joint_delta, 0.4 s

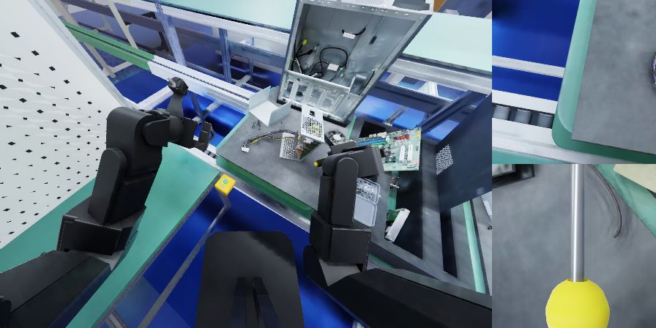R joints -8 -2 -3 -115 11 -72 89, 478 -291 68, 54 -20 -82, -84 -23 -49, 25. L joints 18 -26 -19 129 27 15 -88, 507 165 186, 66 -26 -70, -37 -93 0, 99. Torso joints 33. Base. Camera 218 24 482, 51 -1 -86, 0 -100 0

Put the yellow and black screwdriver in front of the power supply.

R510506507461448524483482 B500500500
